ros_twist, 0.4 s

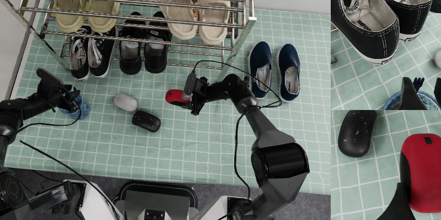R 369 -74 91, 7 58 -81, 98 -18 -4, 54. L 342 322 139, 63 -34 -70, -48 -88 0, 30. Camera 75 -18 869, 30 2 -95, 10 -100 1

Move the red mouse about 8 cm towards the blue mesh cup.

right_twist: {linear: {x: -0.003, y: 0.000, z: -0.046}, angular: {x: 0.00, y: -0.02, z: 0.00}}
right_gripper: {position: 0.014}
left_twist: {linear: {x: -0.085, y: 0.059, z: 0.075}, angular: {x: 0.02, y: 0.01, z: 0.05}}
left_gripper: {position: 0.030}
